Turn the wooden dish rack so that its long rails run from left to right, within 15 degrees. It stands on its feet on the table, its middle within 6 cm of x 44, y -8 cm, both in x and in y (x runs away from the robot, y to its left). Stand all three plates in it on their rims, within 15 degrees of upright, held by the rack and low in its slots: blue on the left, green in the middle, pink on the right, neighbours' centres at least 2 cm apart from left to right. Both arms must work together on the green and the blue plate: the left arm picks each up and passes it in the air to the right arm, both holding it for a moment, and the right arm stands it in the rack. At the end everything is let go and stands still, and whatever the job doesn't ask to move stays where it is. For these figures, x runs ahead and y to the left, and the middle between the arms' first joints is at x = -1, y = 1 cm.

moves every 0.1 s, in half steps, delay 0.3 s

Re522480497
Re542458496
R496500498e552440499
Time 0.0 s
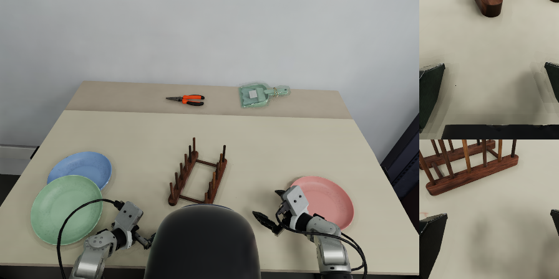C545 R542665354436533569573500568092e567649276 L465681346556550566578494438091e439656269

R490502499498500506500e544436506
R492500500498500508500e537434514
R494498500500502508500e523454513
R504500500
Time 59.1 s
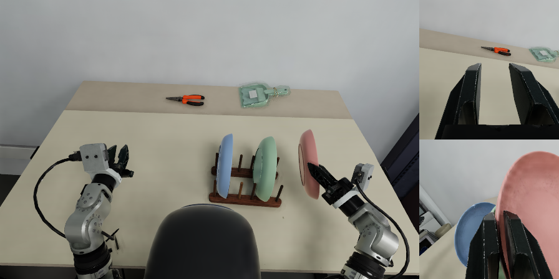C545 R563628359443480580564550558007e567645286 L448628369508505600597478493025e450655293

R499468512512500543494
R499474512512500543494
R499476512512498545494
R498478508509498528494
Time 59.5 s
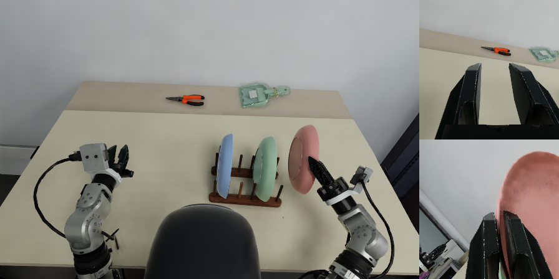C545 R563625361452462579548564560007e562648289 L448628369508505600597478493025e450655293

R498478506507500512494
R494478504
R492478504506500500494
R492478502508498498494
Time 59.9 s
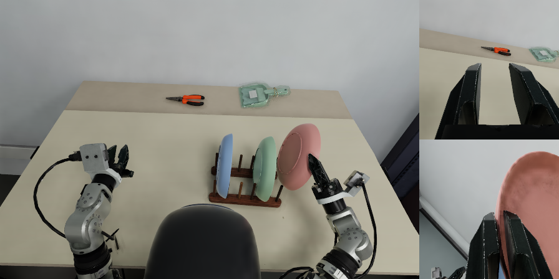C545 R563624362462450578533571562007e557650291 L448628369508505600597478493025e450655293

R492478502508498498494
R494482502
R496490502
R498496502
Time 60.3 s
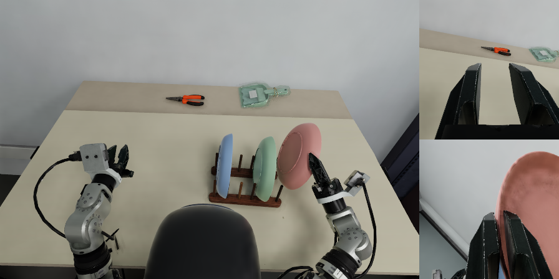C545 R563623362463449577532571563007e557650291 L448628369508505600597478493025e450655293

hold
hold
hold
hold
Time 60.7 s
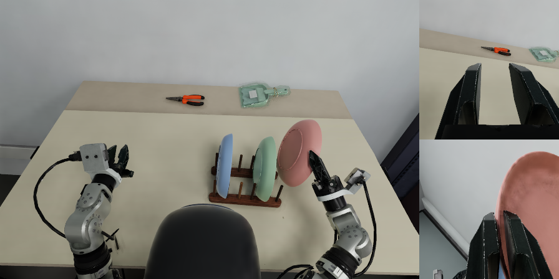C545 R563621362462447576533569564007e557650292 L448628369508505600597478493025e450655293

R486510499500498502494
R472522497500496504494
R470544498502498498494
R476560497501500490494
R486548501499502490494
R482548503497500486494
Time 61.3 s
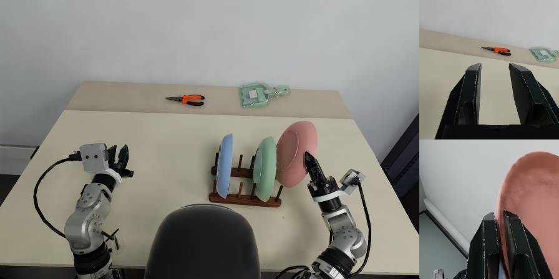C545 R560624362462446575530570565007e555651291 L448628369508505600597478493025e450655293

R478544501497500482494
R476550501495500478494
R484536499497500484494
R486530499497500488494
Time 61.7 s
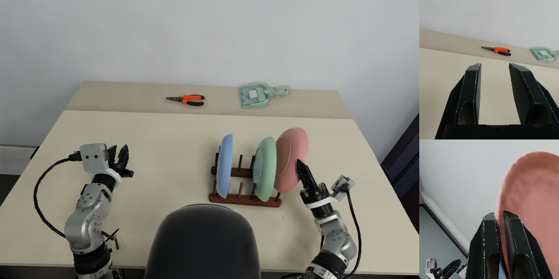C545 R558630362460447575534567566007e554652290 L448628369508505600597478493025e450655293

R488530499497500488494
R488528499497500488494
R488526501498500490494
R490524501498500492494
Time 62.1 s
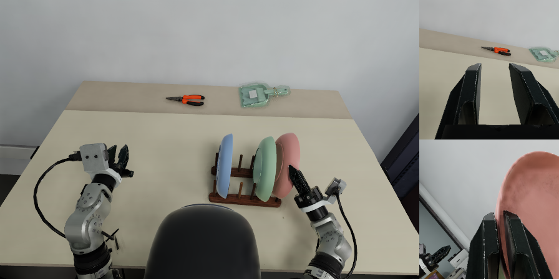C545 R554636363454453575541564565007e554653289 L448628369508505600597478493025e450655293

R490526499498500492494
R490526499498500492494
R494520498498500494494
R496514498
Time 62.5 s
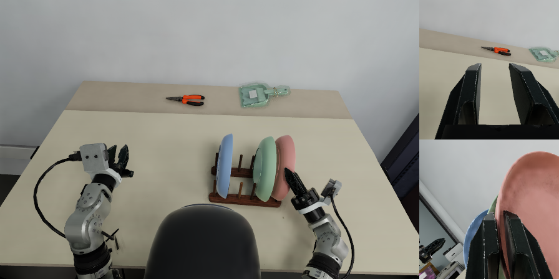C545 R552639363451455575544562565007e553653288 L448628369508505600597478493025e450655293

R498512498
R498510498
R498510498
R498508498
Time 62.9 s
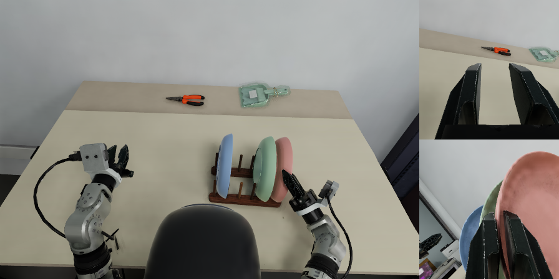C545 R551641363450457575546561565007e553653288 L448628369508505600597478493025e450655293

R498506498
R498506498
R500506500
R500504500
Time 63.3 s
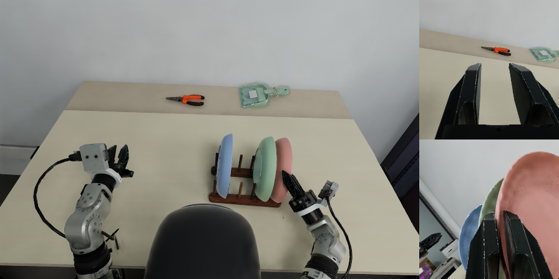C545 R551641363450457575546560565007e553654288 L448628369508505600597478493025e450655293

R500504500
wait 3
R500504500498500500520
R500502500498500500520
R502500500500502500514
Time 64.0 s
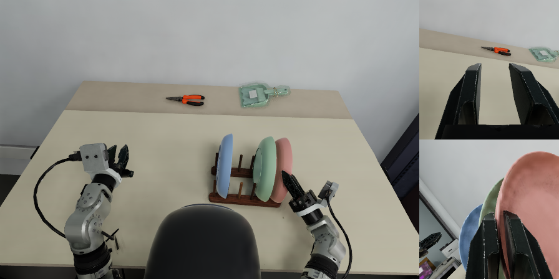C545 R551641363450457575546560565007e553654288 L448628369508505600597478493025e450655293

R502494500
R502492500
R502494500
R502494500
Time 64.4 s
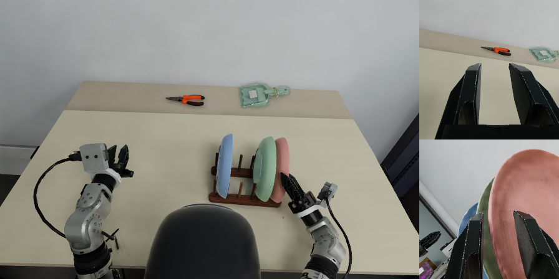C545 R551643362450459576546562564026e553654288 L448628369508505600597478493025e450655293

R523496485
R544500468
R558484449
R557464441
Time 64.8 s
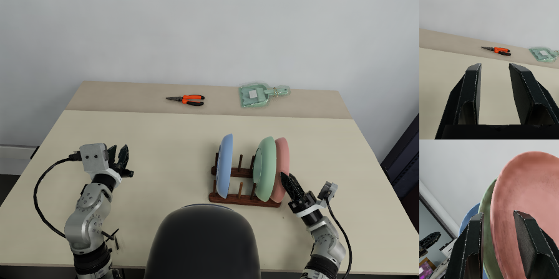C545 R551642362450458576546561564026e554654287 L448628369508505600597478493025e450655293

R545434440
R537416442
R520440463
R509472482
